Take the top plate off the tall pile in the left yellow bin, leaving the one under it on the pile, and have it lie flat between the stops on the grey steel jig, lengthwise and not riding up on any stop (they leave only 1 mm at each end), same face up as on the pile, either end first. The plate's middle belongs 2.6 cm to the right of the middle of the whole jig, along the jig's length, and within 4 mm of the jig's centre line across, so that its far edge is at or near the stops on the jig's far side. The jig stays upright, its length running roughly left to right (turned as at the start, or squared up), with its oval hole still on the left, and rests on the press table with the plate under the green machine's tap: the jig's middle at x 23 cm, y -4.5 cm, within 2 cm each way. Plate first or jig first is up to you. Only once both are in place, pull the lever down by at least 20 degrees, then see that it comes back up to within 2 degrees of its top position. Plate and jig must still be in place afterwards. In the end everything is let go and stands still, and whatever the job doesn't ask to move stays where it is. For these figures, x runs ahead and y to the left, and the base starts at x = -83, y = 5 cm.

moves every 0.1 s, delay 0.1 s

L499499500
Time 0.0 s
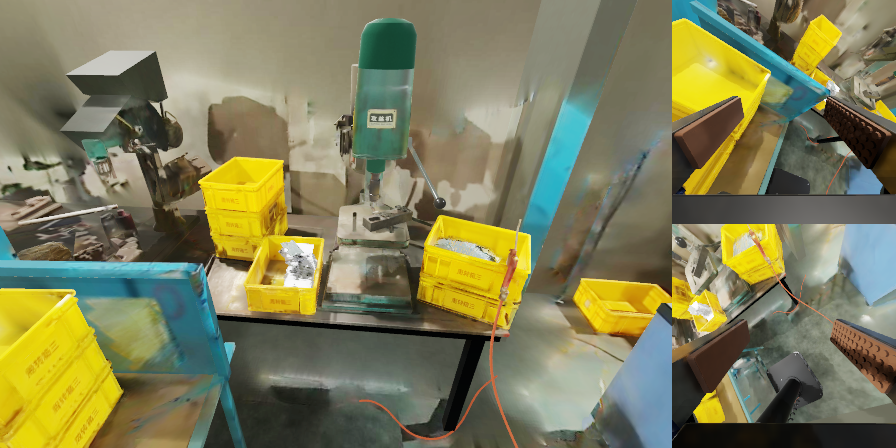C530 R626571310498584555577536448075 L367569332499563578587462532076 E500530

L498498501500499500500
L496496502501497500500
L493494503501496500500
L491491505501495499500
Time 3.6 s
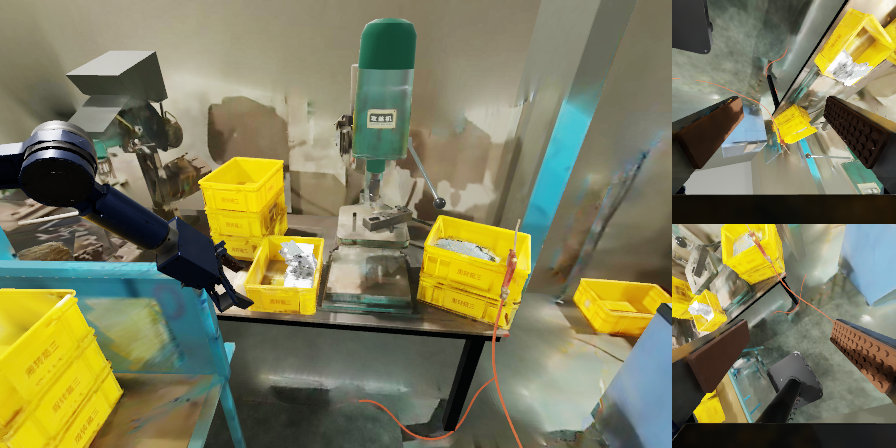C530 R626571310498584555577536448075 L462599366541582539461477589076 E500530

L526525483489495493500
L520521485490496494500
L516517487492497496500
L511512490495498498500
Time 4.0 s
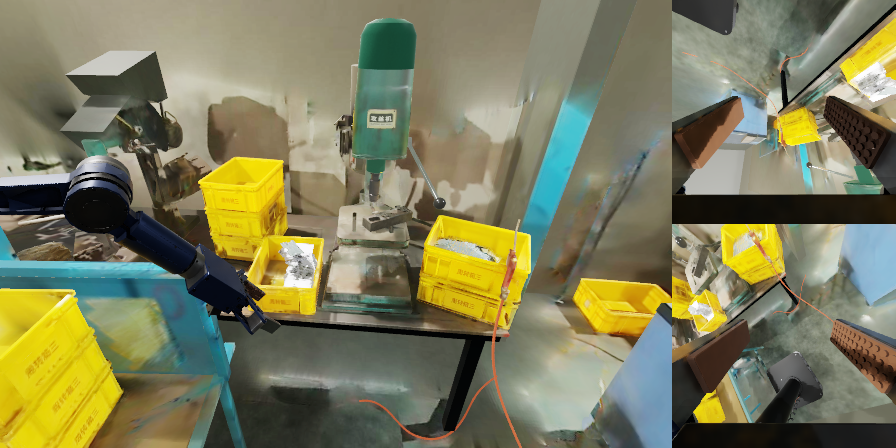C530 R626571310498584555577536448075 L472608360547583530453495588076 E500530

L507507493497499499500
L503503496
L501501498
hold
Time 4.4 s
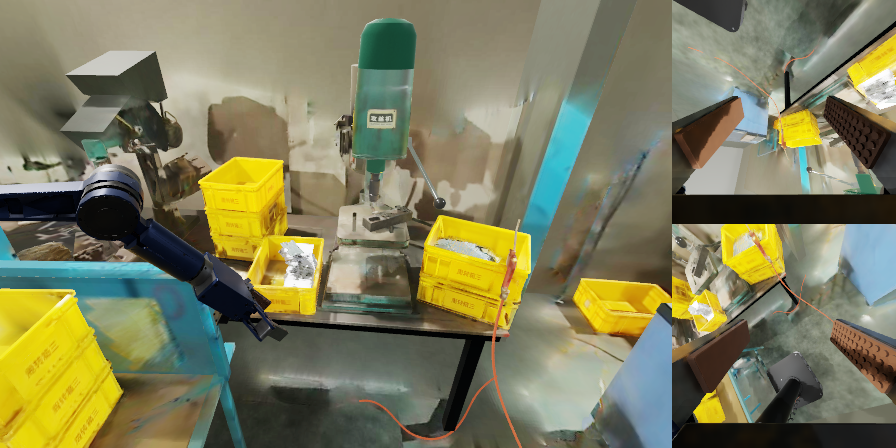C530 R626571310498584555577536448075 L475610359548583528451500587076 E500530

L500501498
L500501498
L500501499
hold
B505499500
B509497500
B514496500
B517495500
B518495500
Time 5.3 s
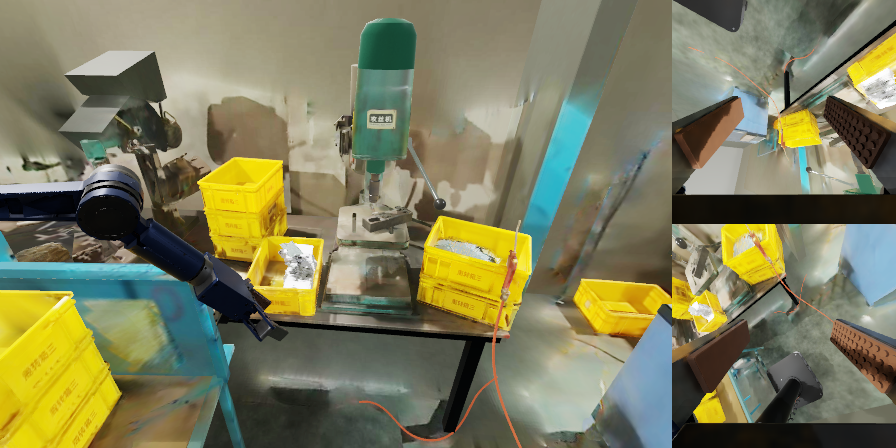C529 R624578312497584555577536448075 L472617360548583528450500587076 E500530

B518494500
B518494500
B518494500
B519495500
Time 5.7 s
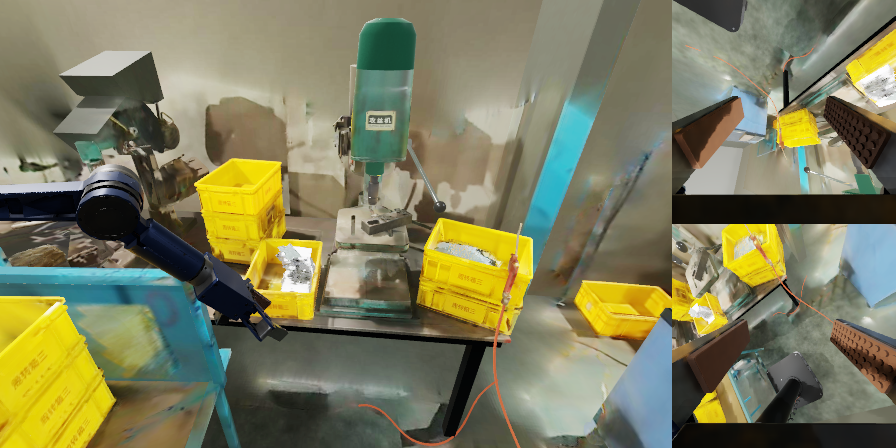C529 R628578310498584555577536448075 L476617358548583528451500587076 E500530

B519495500
B519495500
B518494500
B518494500
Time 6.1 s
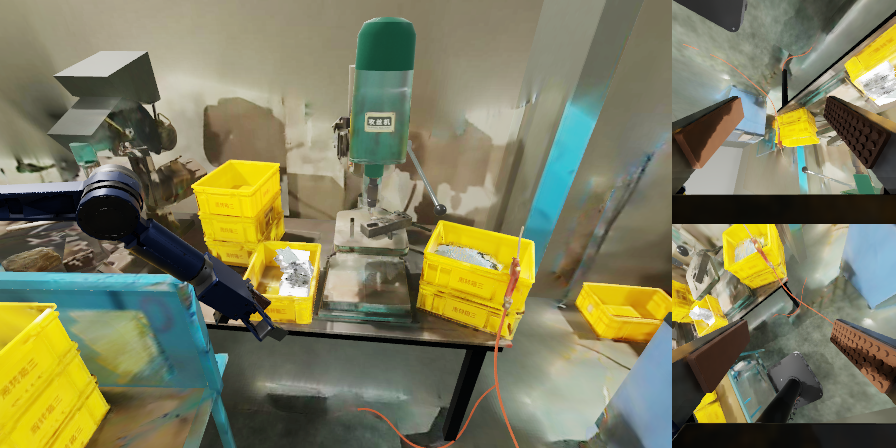C530 R628579310498584555577536447075 L476618359548583527451500587076 E500530

B518494500
B518494500
B518495500
B518495500
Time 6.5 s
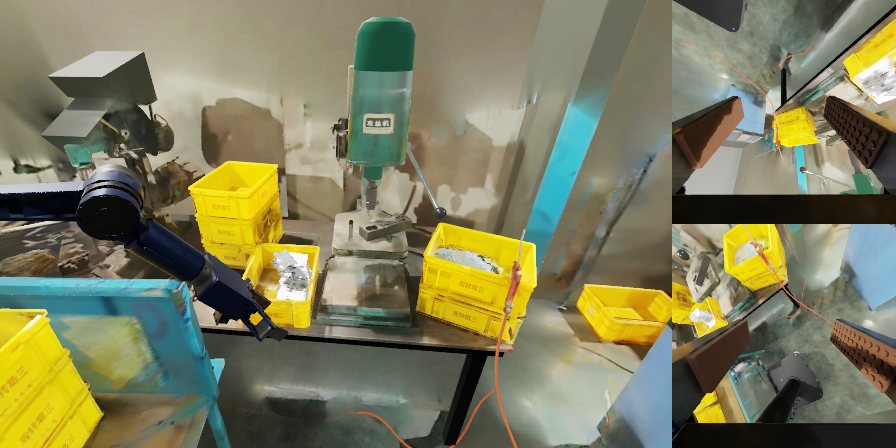C529 R625574311498584555577536448075 L474614359548583528451500587076 E500530

B518495500
B518494500
B519494500
B519494500
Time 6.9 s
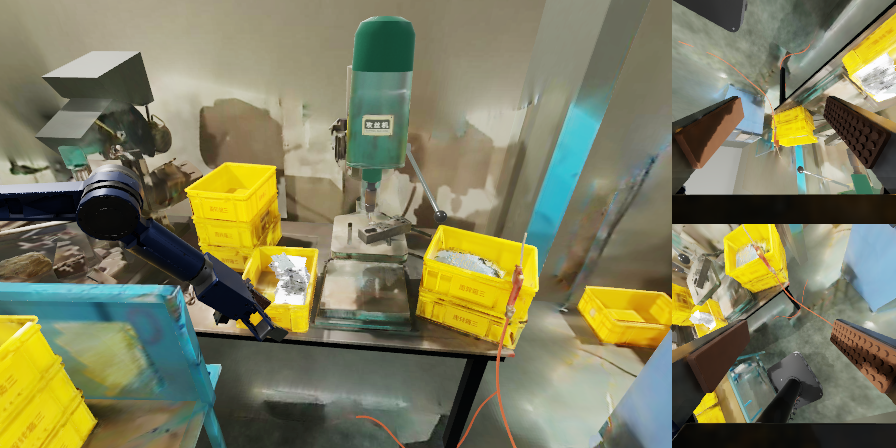C530 R629576313498584555577536448075 L477615360548583528450500587076 E500530

B519495500
B518495500
B518495500
B518494500
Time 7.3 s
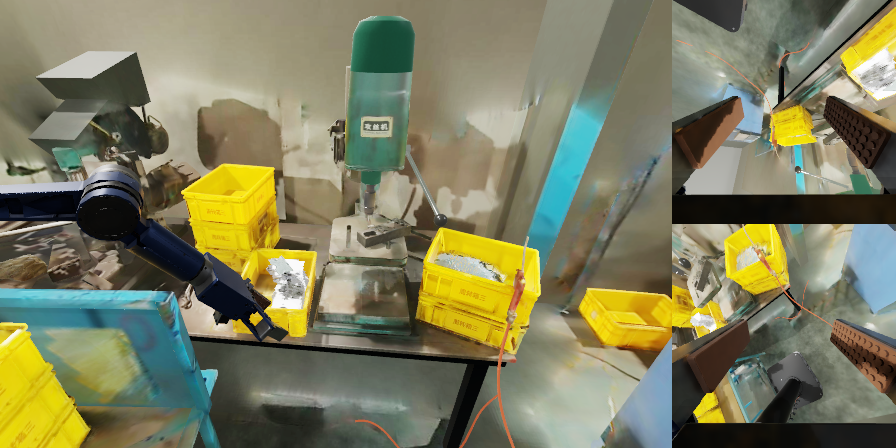C530 R623578309497584555577536448075 L472617357548583528450500587076 E500530

B518494500
B518494500
B518494500
B518495500
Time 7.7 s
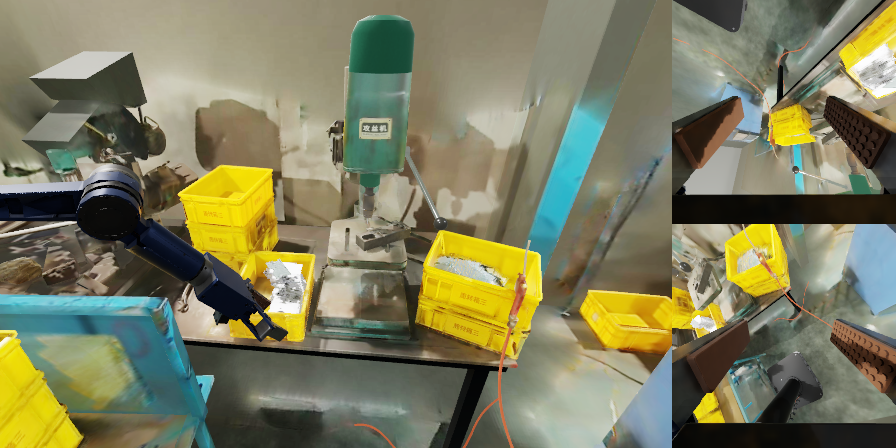C530 R625578308498584555577536447075 L474617358548583527451500587076 E500530

B519495500
B519495500
B519494500
B518494500
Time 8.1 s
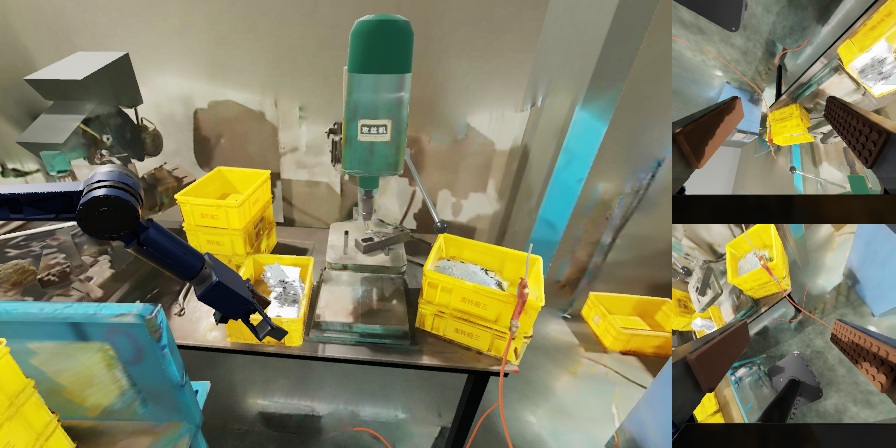C529 R627574311498584555577536448075 L475613359548583528451500587076 E500530

B518494500
B518494500
B518495500
B518495500
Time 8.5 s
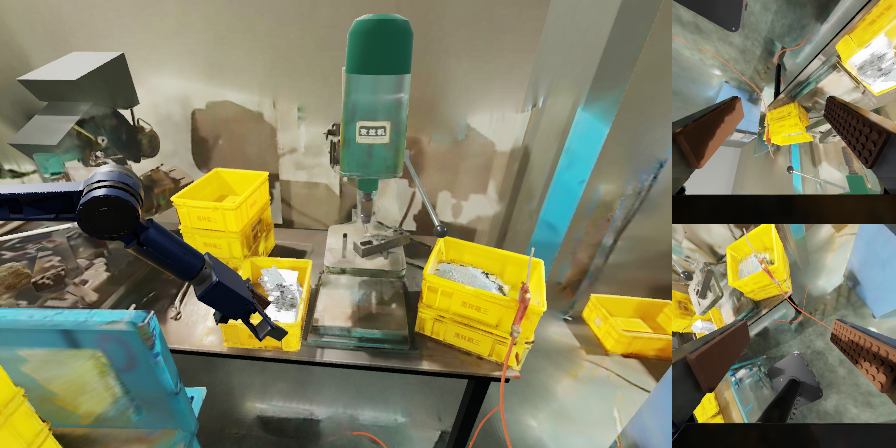C530 R626575312497584555577536448075 L474615359548583528450500587076 E500530

B518495500
B518494501
B519494500
B519494500
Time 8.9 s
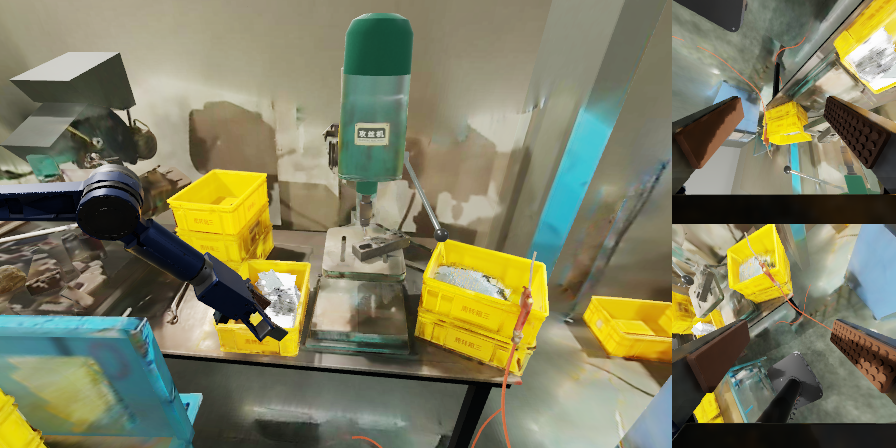C530 R623573314497584555577536448075 L471612361548583528450500587076 E500530

B519494500
B518495500
B518495500
B518495500
